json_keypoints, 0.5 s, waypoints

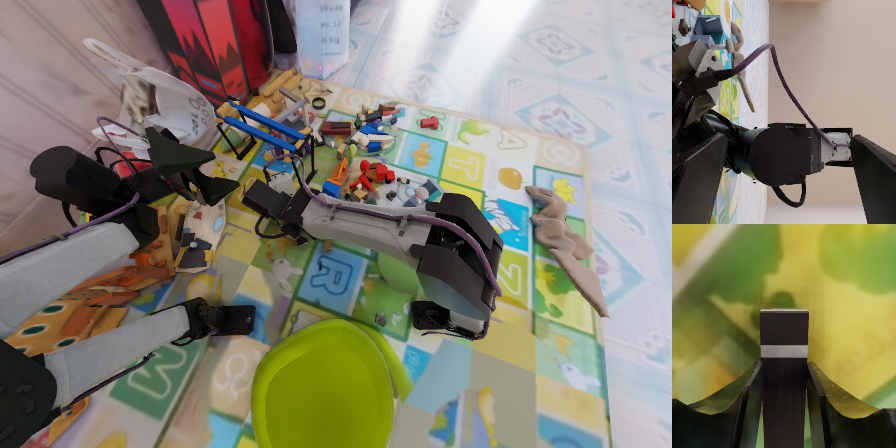R 262 116 34, 47 24 -85, 41 -91 -3, 30. L 294 224 250, 50 -86 0, 1 0 100, 86. Camera 62 7 571, 34 -3 -94, -2 -100 2
{"right": {"points": [206.1, 87.5, 135.8, 251.9, 139.0, 34.4, 272.2, 93.4, 32.8]}, "left": {"points": [234.2, 327.8, 249.5, 294.9, 224.2, 302.4, 294.1, 223.8, 196.6]}}

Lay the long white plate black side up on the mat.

{"right": {"points": [205.1, 79.6, 120.5, 256.6, 112.8, 16.9, 264.9, 94.6, 17.1]}, "left": {"points": [234.3, 327.7, 249.5, 294.9, 224.2, 302.8, 294.1, 223.7, 196.2]}}
